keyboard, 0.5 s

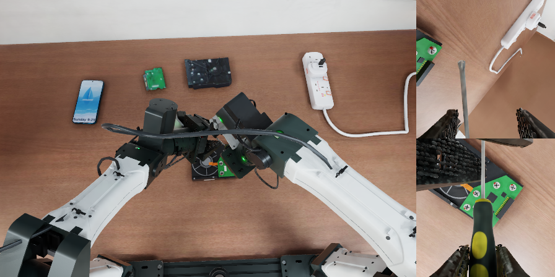R 64 620 196, -16 96 22, 79 -1 62, 19. L 17 645 260, 79 51 35, 21 -75 62, 48. Camera 788, -1 93 36, 100 1 0

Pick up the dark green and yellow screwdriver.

R> x19 L> d1 x1
